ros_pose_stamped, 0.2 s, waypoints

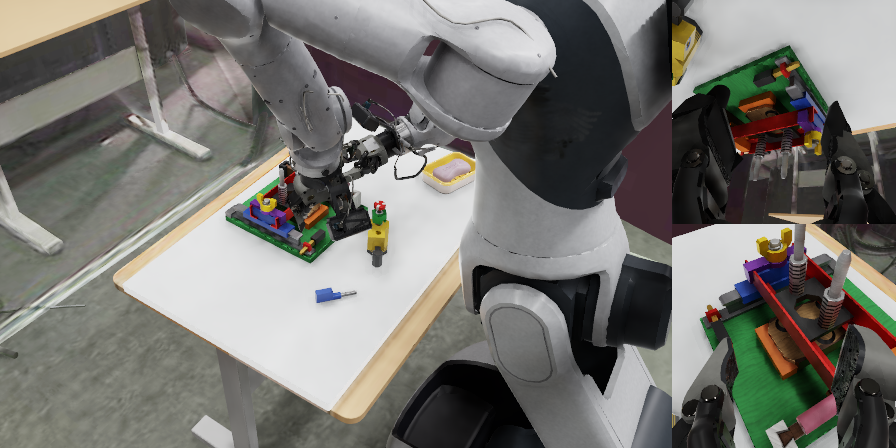R 397 -59 122, 51 81 -27, 84 -53 0, 69. L 298 138 167, 11 -19 -98, 53 84 -10, 58. Camera -219 846 883, 43 -64 -64, -83 -56 0
right_pose: {position: {x: 0.3974, y: -0.0587, z: 0.1218}, orientation: {x: -0.698, y: -0.383, z: -0.530, w: 0.293}}
right_gripper: {position: 0.0693}
left_pose: {position: {x: 0.2980, y: 0.1384, z: 0.1670}, orientation: {x: 0.270, y: 0.957, z: -0.076, w: 0.079}}
left_gripper: {position: 0.0581}

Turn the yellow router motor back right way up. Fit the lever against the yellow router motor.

right_pose: {position: {x: 0.3827, y: -0.0600, z: 0.1201}, orientation: {x: -0.665, y: -0.438, z: -0.507, w: 0.331}}
right_gripper: {position: 0.0701}
left_pose: {position: {x: 0.2936, y: 0.1476, z: 0.1419}, orientation: {x: 0.229, y: 0.969, z: -0.090, w: 0.015}}
left_gripper: {position: 0.0543}
